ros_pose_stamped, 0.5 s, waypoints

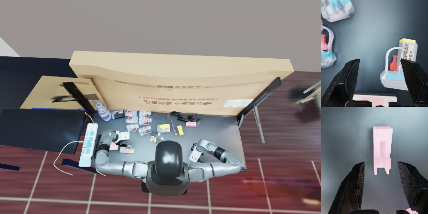R 159 -196 51, -1 5 -100, 50 86 4, 41. L 200 267 69, 4 -47 -88, -99 -12 2, 53. Camera -86 41 1152, 46 1 -89, 5 -100 1
right_pose: {position: {x: 0.1592, y: -0.1956, z: 0.0506}, orientation: {x: -0.259, y: -0.966, z: -0.024, w: 0.010}}
right_gripper: {position: 0.0410}
left_pose: {position: {x: 0.2003, y: 0.2670, z: 0.0687}, orientation: {x: 0.728, y: -0.641, z: 0.177, w: 0.167}}
left_gripper: {position: 0.0531}

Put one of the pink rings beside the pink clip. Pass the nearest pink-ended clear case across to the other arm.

right_pose: {position: {x: 0.1676, y: -0.1710, z: 0.0818}, orientation: {x: -0.268, y: -0.963, z: -0.028, w: 0.027}}
right_gripper: {position: 0.0307}
left_pose: {position: {x: 0.2205, y: 0.2491, z: 0.0689}, orientation: {x: 0.745, y: -0.627, z: 0.173, w: 0.152}}
left_gripper: {position: 0.0524}
